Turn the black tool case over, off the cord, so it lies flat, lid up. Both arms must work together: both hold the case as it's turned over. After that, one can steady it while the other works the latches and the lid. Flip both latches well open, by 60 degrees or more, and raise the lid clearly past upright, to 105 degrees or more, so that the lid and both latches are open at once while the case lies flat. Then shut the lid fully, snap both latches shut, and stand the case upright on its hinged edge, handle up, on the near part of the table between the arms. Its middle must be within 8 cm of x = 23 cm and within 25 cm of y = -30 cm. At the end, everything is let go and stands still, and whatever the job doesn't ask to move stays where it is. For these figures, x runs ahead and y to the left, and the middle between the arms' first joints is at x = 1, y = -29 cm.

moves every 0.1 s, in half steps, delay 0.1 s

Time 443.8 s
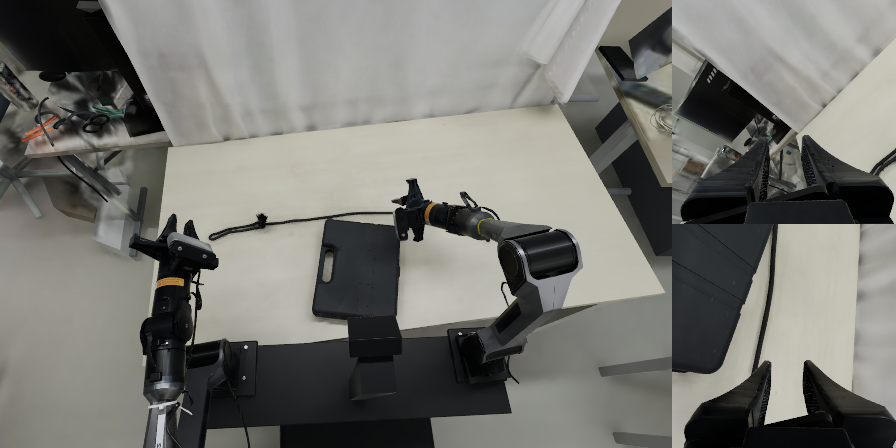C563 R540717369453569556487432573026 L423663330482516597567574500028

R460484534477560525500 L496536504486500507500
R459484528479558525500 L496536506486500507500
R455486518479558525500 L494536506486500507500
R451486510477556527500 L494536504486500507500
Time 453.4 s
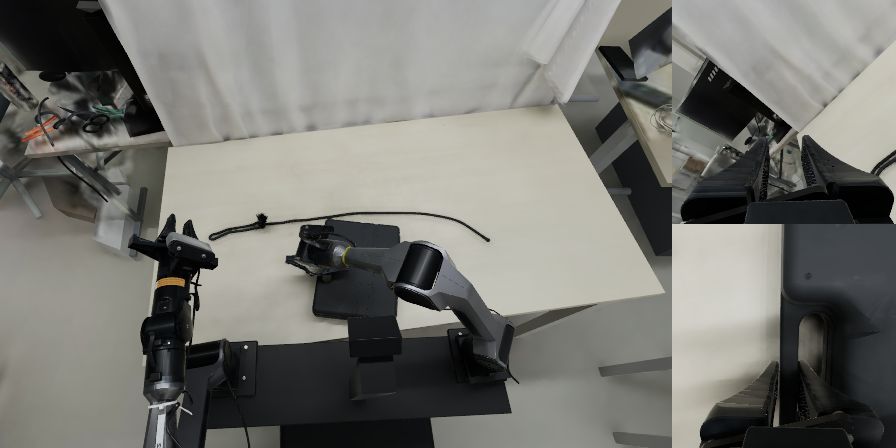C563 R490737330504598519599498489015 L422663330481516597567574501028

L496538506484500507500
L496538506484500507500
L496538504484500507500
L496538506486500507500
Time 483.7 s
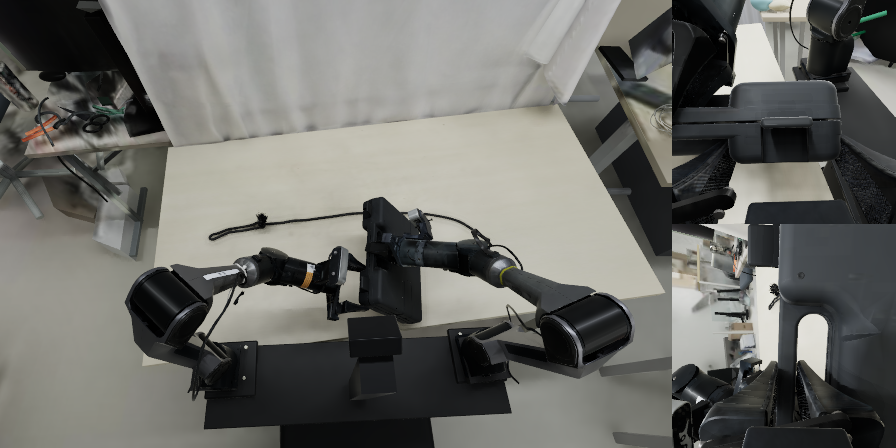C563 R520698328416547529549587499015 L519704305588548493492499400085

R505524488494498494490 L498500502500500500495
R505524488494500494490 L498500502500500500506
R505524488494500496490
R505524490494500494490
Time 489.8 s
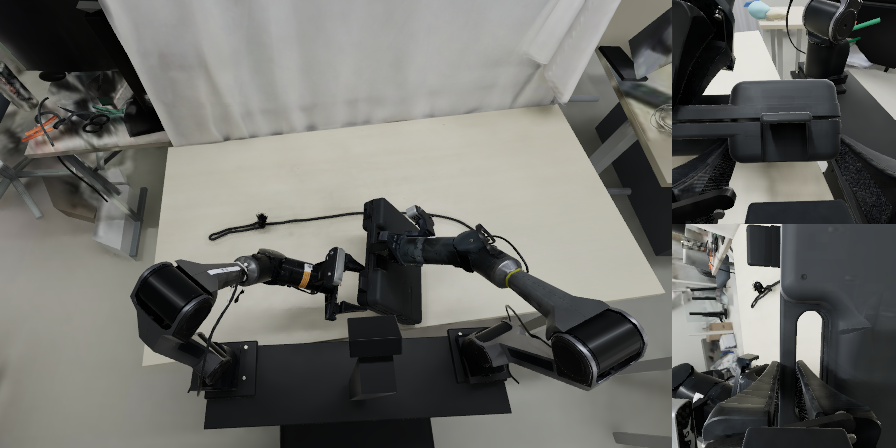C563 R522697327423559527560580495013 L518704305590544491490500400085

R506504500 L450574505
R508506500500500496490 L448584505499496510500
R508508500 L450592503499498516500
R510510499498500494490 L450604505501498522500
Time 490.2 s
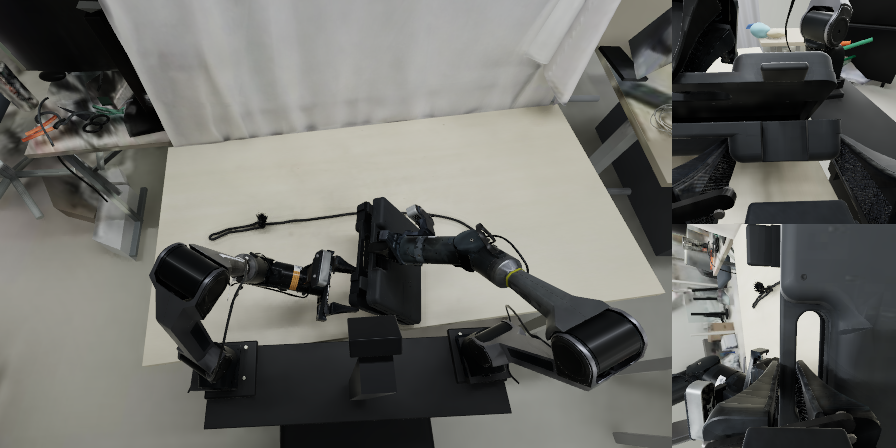C563 R522696327423558527559581494013 L514708305594532490490500401085

R510510499498500492490 L450612505501498526500
R512512499500500492490 L450616503500496530500
R510510497500498494490 L454606500501496528500
R506508496 L462584498499496524500
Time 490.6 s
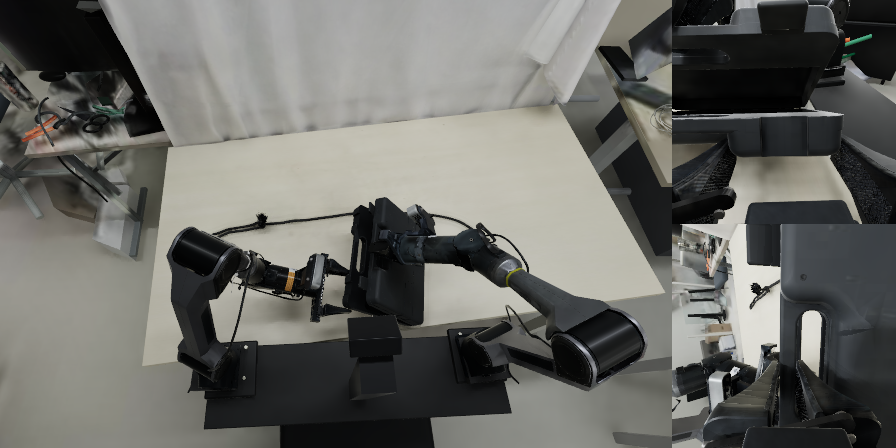C563 R523697327424560527560580493013 L510716306594532490489501401085

R508508498 L466572496499496522500
R508508498502498494490 L468566496499498522500
R508508498502498494490 L472556493497498516506
R506508498502498494490 L484530491496500506500
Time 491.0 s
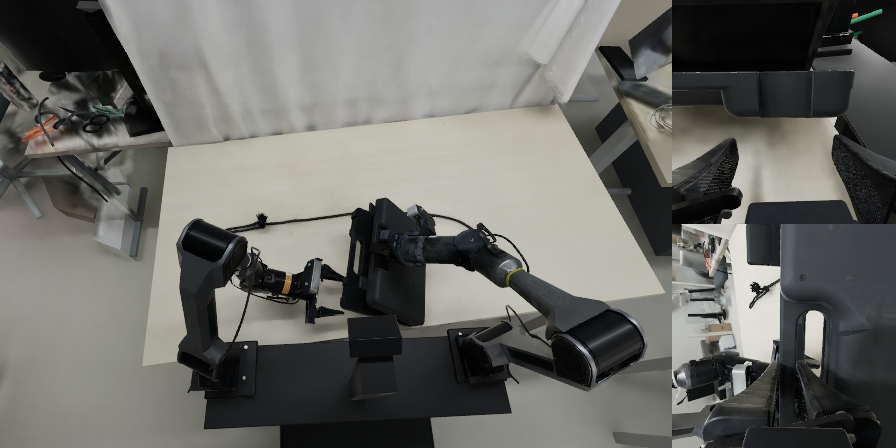C563 R523697327424560526560580493013 L505727307591541492491501400081

R506508500502498494490 L487524489496500504506
R500500500500500500490 L500500500500500500500
L500500500500500500506
hold
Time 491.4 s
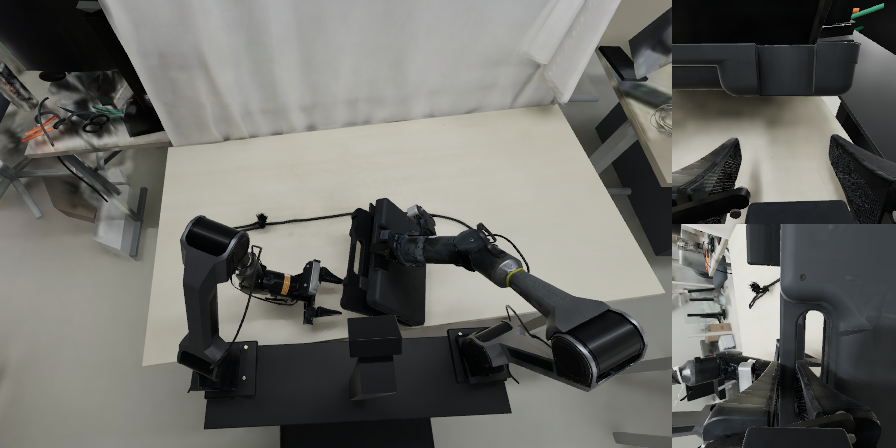C563 R523697327424560526560580493013 L504730307590543492491500400076

L498500496498500500506
L498500496
L498500496498500500506
L498500496
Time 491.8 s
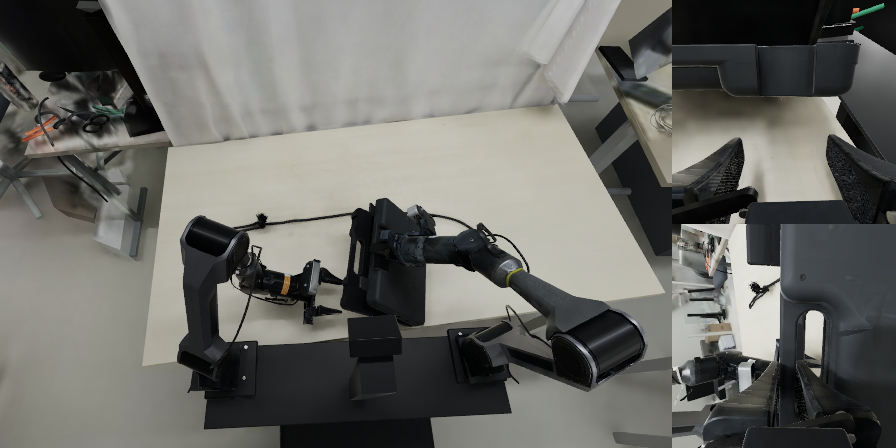C563 R523697327424560526560580493013 L504730307590543492491500400071

L498500496498500500506
L498500496
L498500496498500500506
L498500496
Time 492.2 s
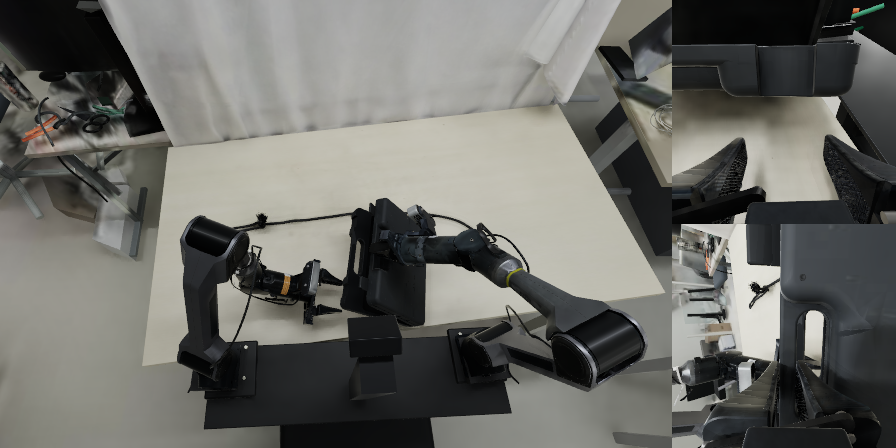C563 R523697327424560526560580493013 L504730307590543492491500400066

L498500496498500500506
L500500496
L500500496500500500506
hold
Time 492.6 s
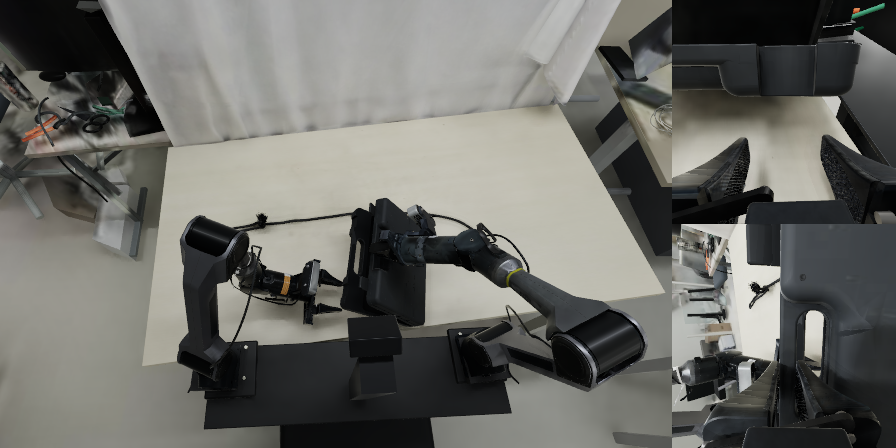C563 R523697327424560526560580493013 L504730307590543492491500400061

L500500498500500500506
hold
L500500500500500500506
hold
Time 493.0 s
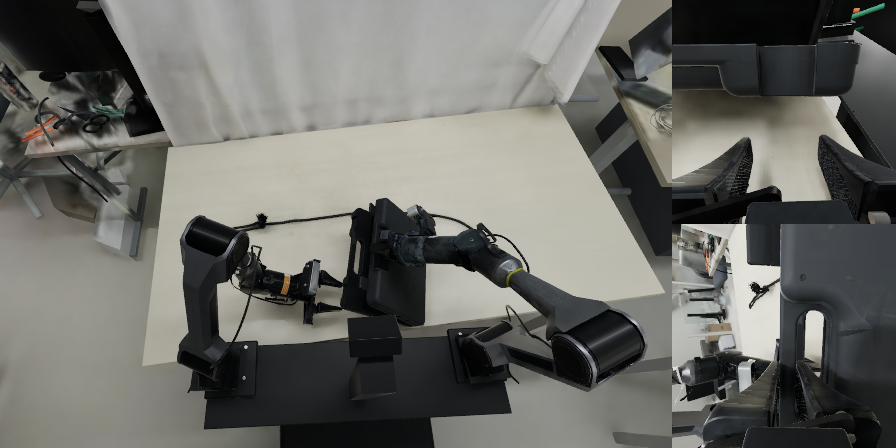C563 R523697327424560526560580493013 L504730307590543492491500400056

L500500498500500500506
hold
L500500498500500500506
hold
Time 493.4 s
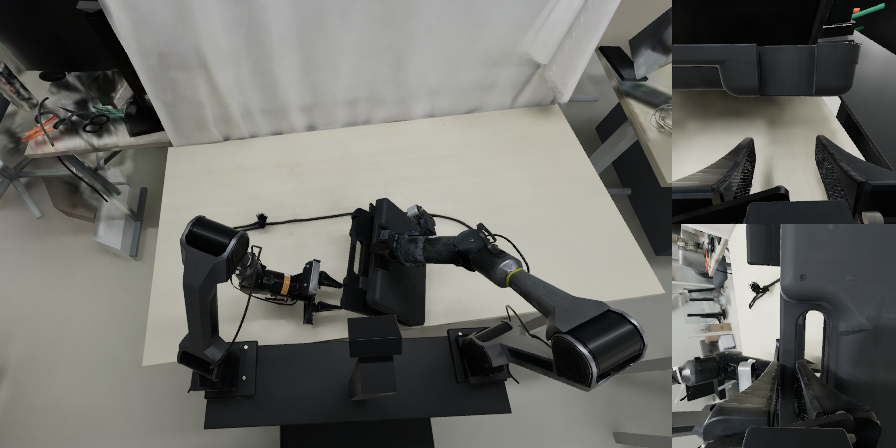C563 R523697327424560526560580493013 L504730307590543492491500400051

L500500498500500500506
hold
L500500498500500500506
hold
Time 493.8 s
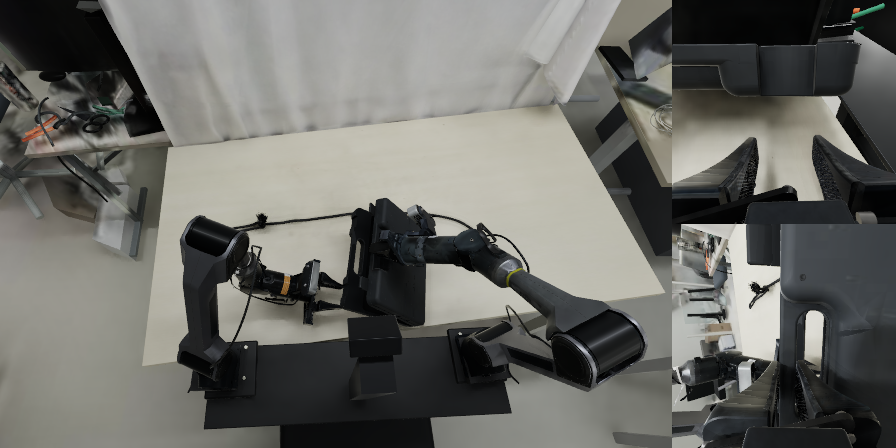C563 R523697327424560526560580493013 L504730307590543492491500400047

L500500500500500500506
hold
L500500500500500500506
hold
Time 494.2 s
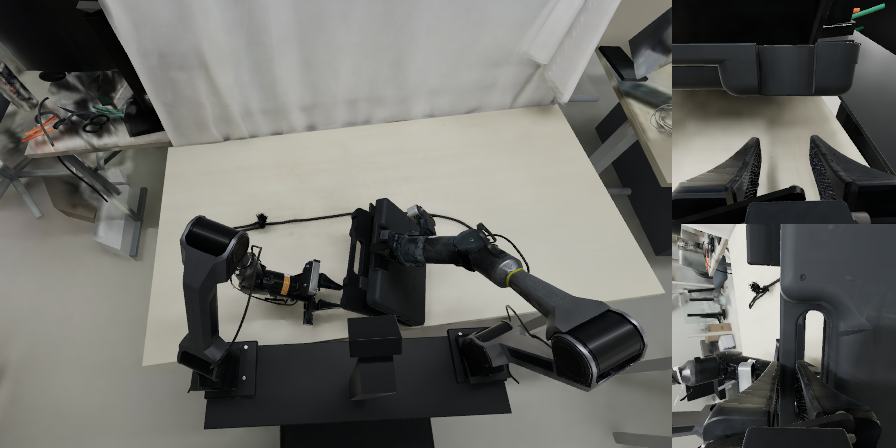C563 R523697327424560526560580493013 L504730307590543492491500400042

L500500500500500500506
hold
L500500500500500500506
hold
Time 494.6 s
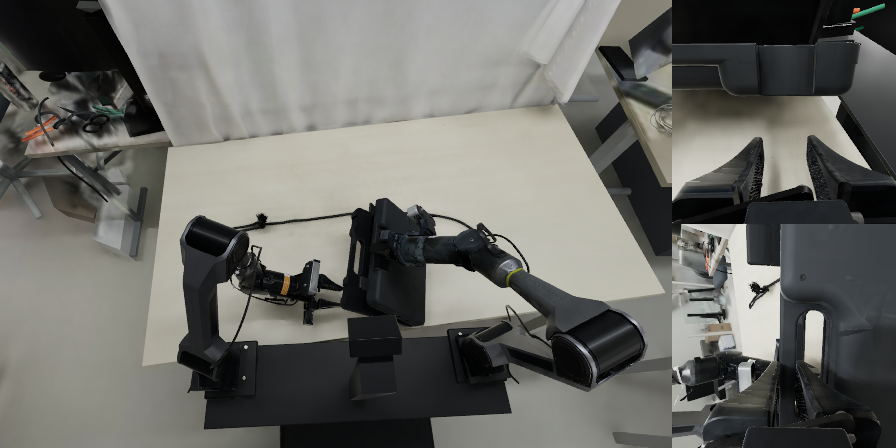C563 R523697327424560526560580493013 L504730307590543492491500400037

L500500500500500500506
hold
L500500500500500500506
hold
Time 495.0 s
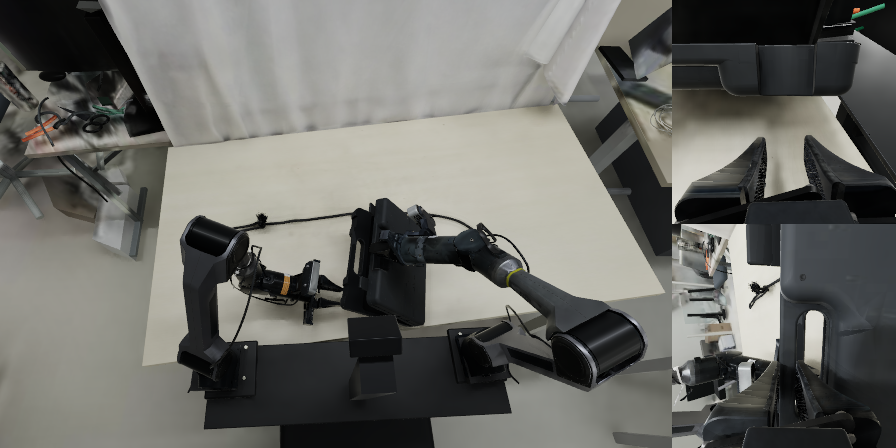C563 R523697327424560526560580493013 L504730307590543492491500400032

L500500500500500500506
hold
L500500500500500500506
hold
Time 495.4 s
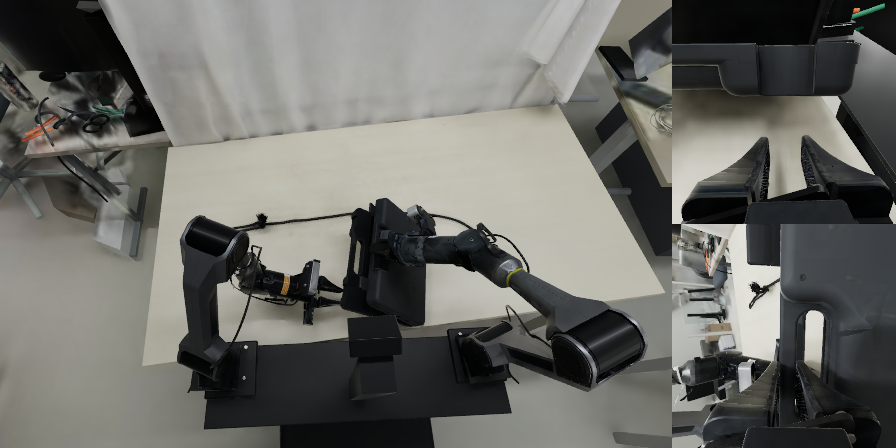C563 R523697327424560526560580493013 L504730307590543492491500400027

L500500500500500500506
hold
L500500500500500500506
hold
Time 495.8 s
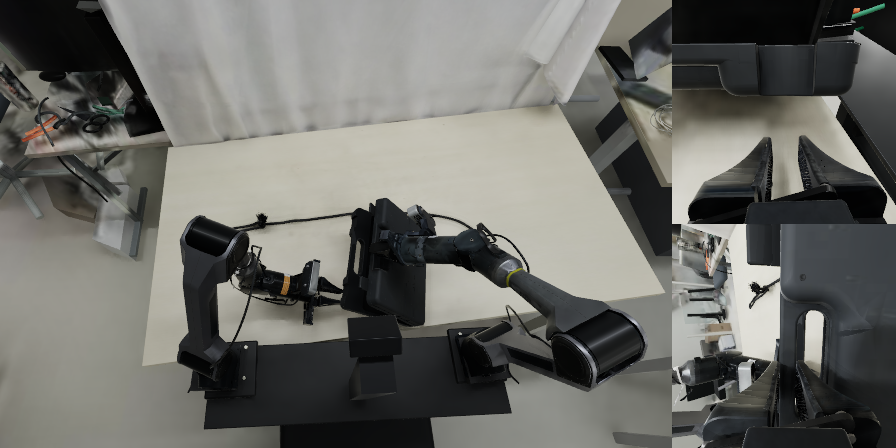C563 R523697327424560526560580493013 L504730307590543492491500400022

L500500500500500500506
hold
L500500500500500500506
hold
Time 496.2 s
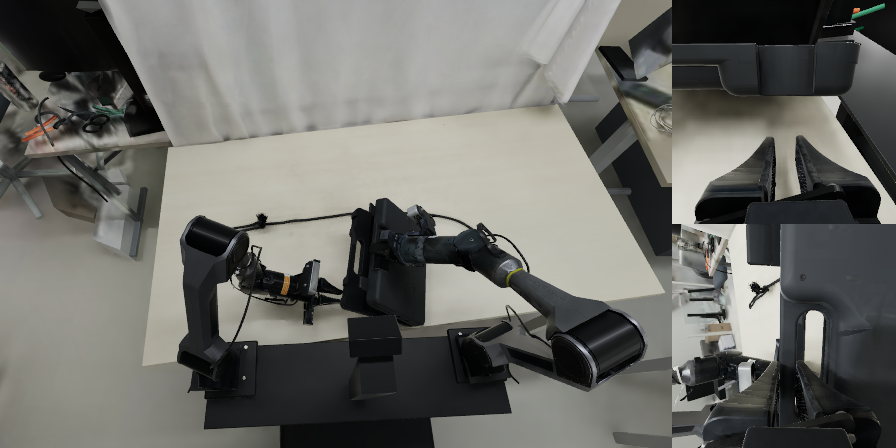C563 R523697327424560526560580493013 L504730307590543492491500400017

L500500500500500500506
hold
L500500500500500500506
hold
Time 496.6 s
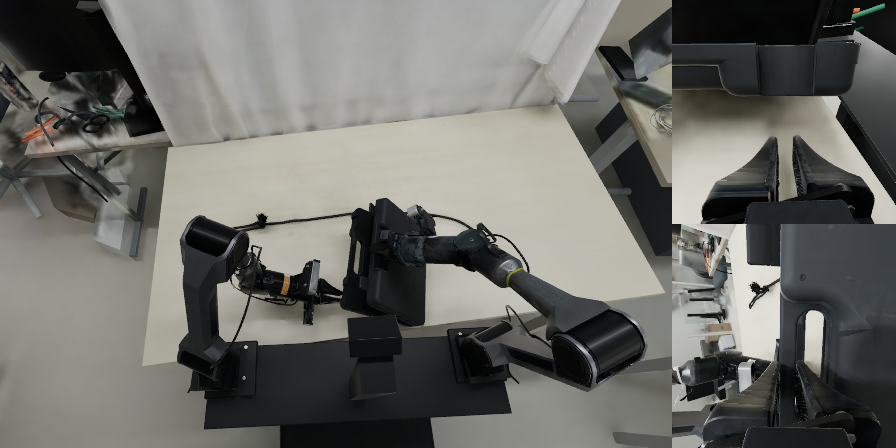C563 R523697327424560526560580493013 L504730307590543492491500400013

L500500500500500500506
hold
L500500500500500500506
hold
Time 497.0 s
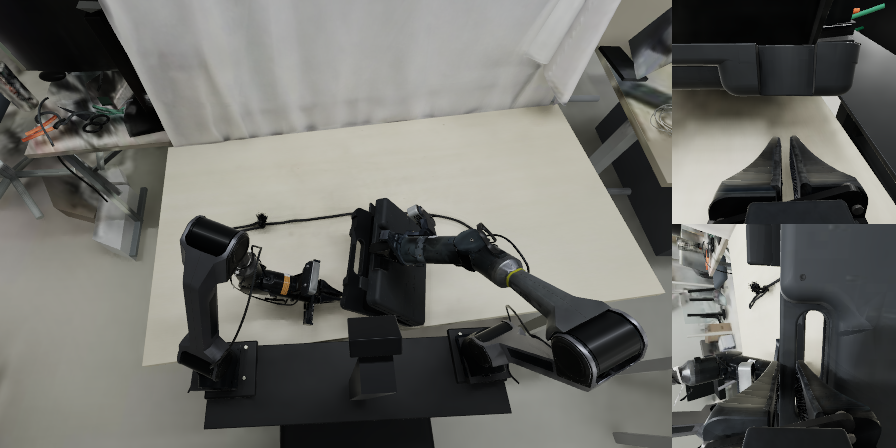C563 R523697327424560526560580493013 L504730307590543492491500400008

L500500500500500500506
hold
L500500500500500500506
hold
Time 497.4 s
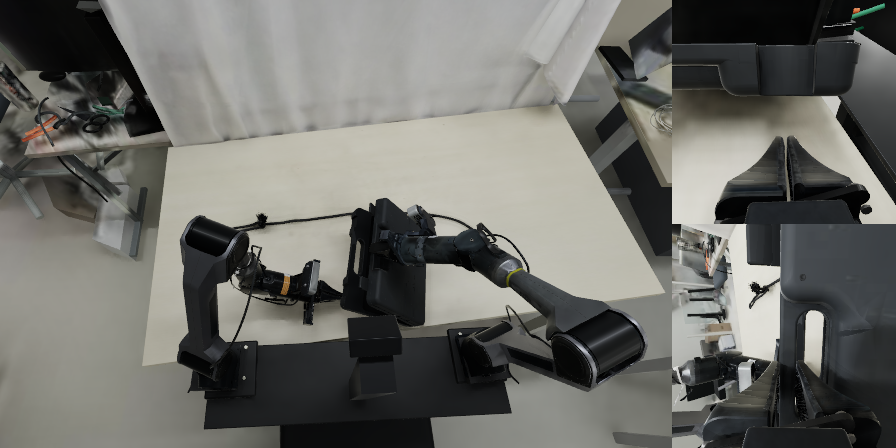C563 R523697327424560526560580493013 L504730307590543492491500400003

L500500500500500500506
hold
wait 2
L484476503
L466450506500500496500
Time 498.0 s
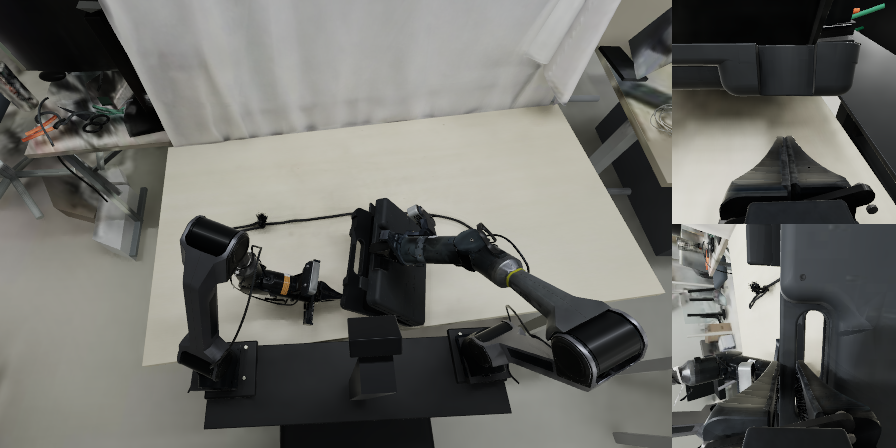C563 R523697327424560526560580493013 L504730308590543492491500400000

L460444506
L457444510496500508500
L457440516495498520500
L469458510495498520500
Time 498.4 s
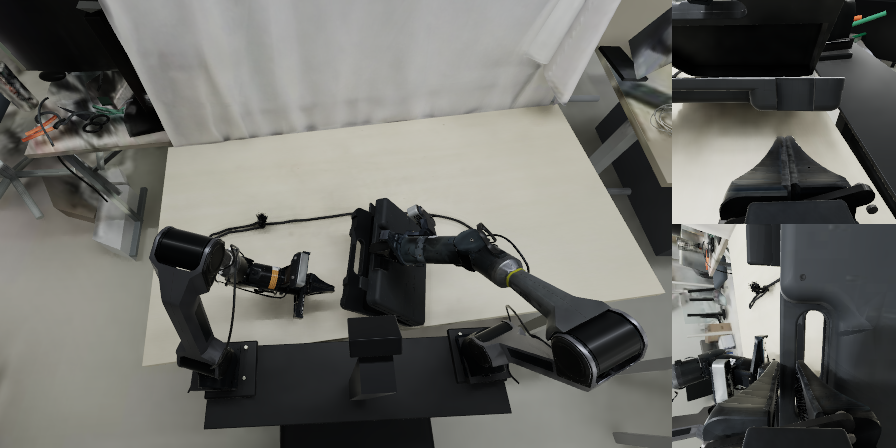C563 R523697327424560526560580493013 L498721310591541494493501400000

L497464526497490520500
L522462545499482520500
L529458550499480520500
L534450548499478514500
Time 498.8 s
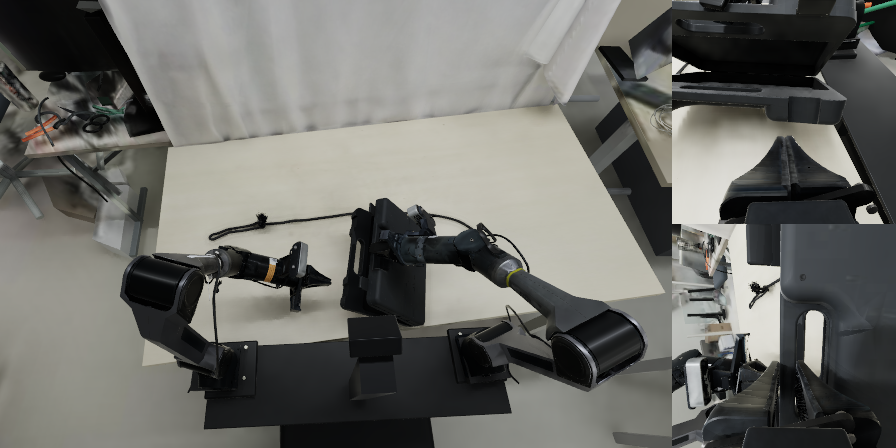C563 R523697327424560526560580493013 L497713313586551497498498400000

L536440542501478510500
L532442538502478506500
L546466536502482508500
L560490537501484510500
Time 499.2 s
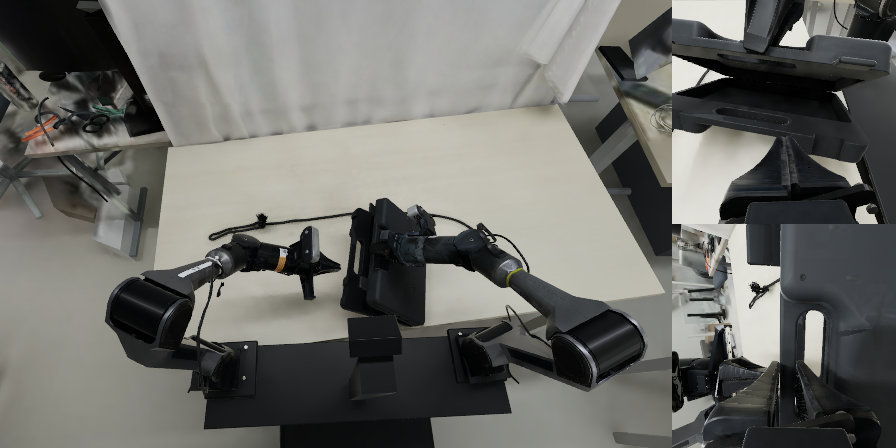C563 R523697327424560526560580493013 L503704319583556506509497400000

L568518534501488514500
L567538529501488514500
L543556522499488516500
L519562517499486516500
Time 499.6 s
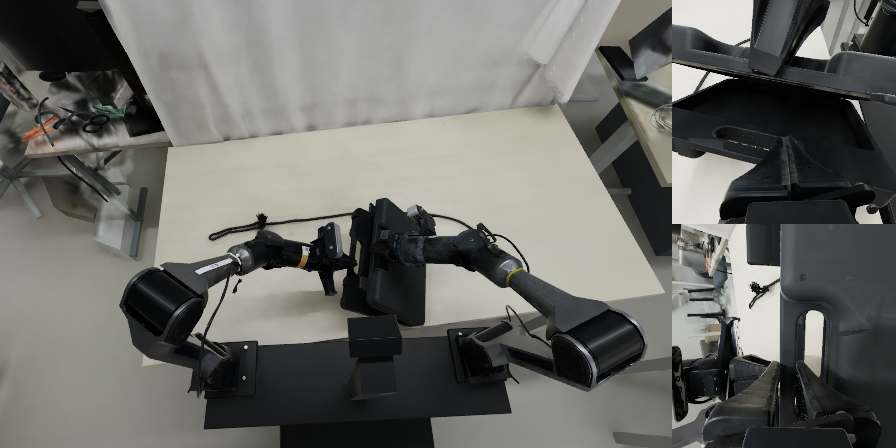C563 R523697327424560526560580493013 L513708322578562509514497401000

R508496500500500502490 L497568514499486516500
R514492501500500506490 L481578513499488518500
R518486503501500510490 L466596508499490520500
R518478503501502512490 L452616506497492524500
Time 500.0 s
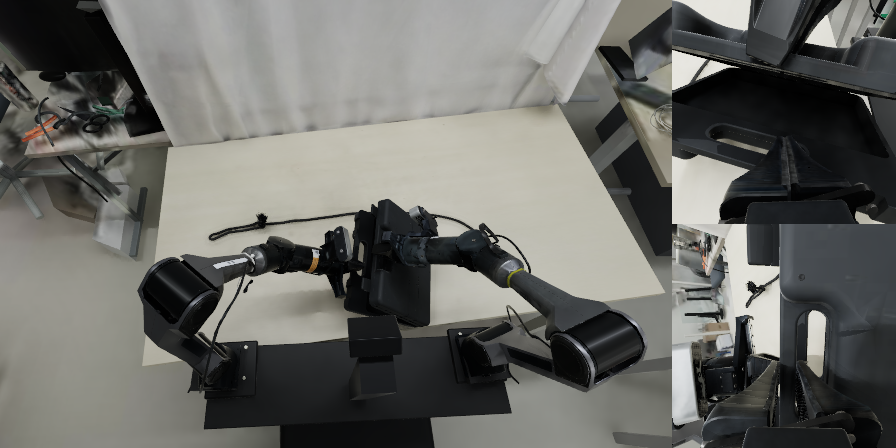C563 R525698326425560525561579493013 L516714322577563511517497402000

R512478503501502510490 L454598506497494524500
R512478505501504510490 L456600506495494524500
R512476507501504512490 L458604504495492522500
R510478507501504510490 L458594504497494520500
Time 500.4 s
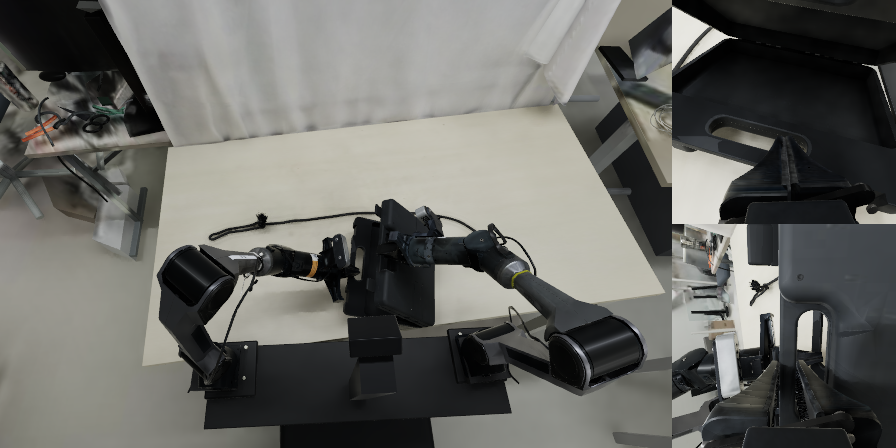C563 R527697326422558525558581493014 L514724322575565511517497402000

R508476506503504510490 L456594502495494524500
R508476506503504510490 L454592498493492526500
R508476506503504510490 L454592496493492528500
R508478506503504510490 L454586494493494526500
